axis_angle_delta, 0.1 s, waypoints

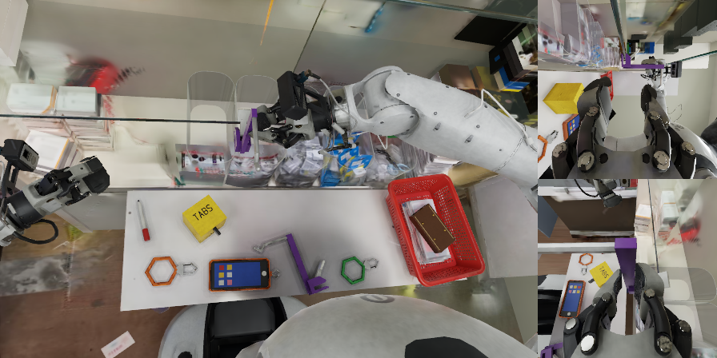R 438 87 323, -2 90 -44, 100 3 0, 16. L 384 365 244, 57 -82 0, -1 0 100, 36. Camera 139 197 855, 34 -23 -91, -7 -97 22

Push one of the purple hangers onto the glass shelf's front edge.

right position: -0.1 0.1 0.2; rotation: 0.87 0.23 0.43 0.5; gripper: 0.0
left position: 0.0 -0.1 -0.2; rotation: 0.11 0.66 -0.74 0.5; gripper: 3.6
